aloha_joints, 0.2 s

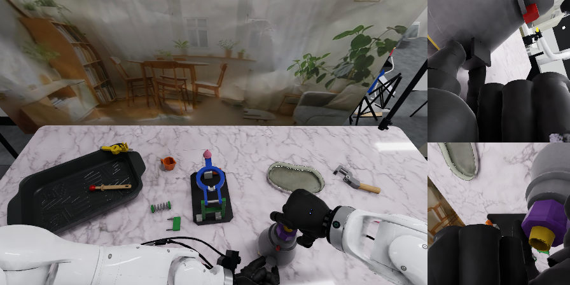R joints -117 -30 87 -128 -78 -22 13, 339 -211 146, 2 -2 -100, -82 -57 -1, 54, tips -32 -115 189, -15 -189 202, -24 -135 99, -2 -129 88, 10 -129 84. L joints 44 -71 20 -83 157 14 8, 276 -164 25, 74 -45 -50, -52 -86 0, 14, tips -7 143 195, 2 159 183, -23 135 90, -9 132 79, 7 126 76. Camera 96 -11 705, 68 0 -73, 0 -100 1
[0.774, -1.236, 0.350, -1.440, 2.732, 0.237, 0.142, 0.15, -0.007, 0.143, 0.195, 0.002, 0.159, 0.183, -0.023, 0.135, 0.090, -0.009, 0.132, 0.079, 0.007, 0.126, 0.076, -2.047, -0.519, 1.526, -2.236, -1.367, -0.391, 0.229, 0.56, -0.032, -0.115, 0.189, -0.015, -0.189, 0.202, -0.024, -0.135, 0.099, -0.002, -0.129, 0.088, 0.010, -0.129, 0.084]

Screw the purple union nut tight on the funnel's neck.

[0.774, -1.236, 0.350, -1.440, 2.732, 0.237, 0.142, 0.01, -0.007, 0.142, 0.195, 0.002, 0.160, 0.183, -0.023, 0.135, 0.090, -0.009, 0.132, 0.079, 0.007, 0.126, 0.076, -1.963, -0.452, 1.481, -2.154, -1.388, -0.501, 0.060, 0.59, -0.032, -0.115, 0.189, -0.015, -0.188, 0.202, -0.024, -0.135, 0.099, -0.002, -0.129, 0.088, 0.010, -0.129, 0.084]
